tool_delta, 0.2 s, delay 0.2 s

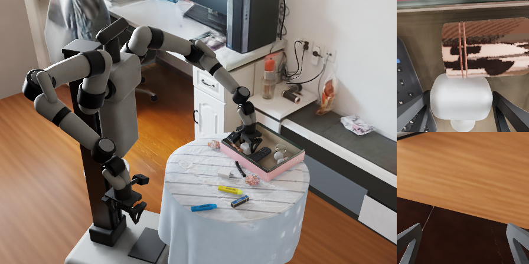R -238 1070 1084, -1 100 0, 84 1 -54, 89. L 220 1217 1658, -1 100 0, -60 0 80, 67. Camera 1249, 0 56 83, 100 0 0

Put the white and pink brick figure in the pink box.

R500500500500500500500 L503499454500500501501
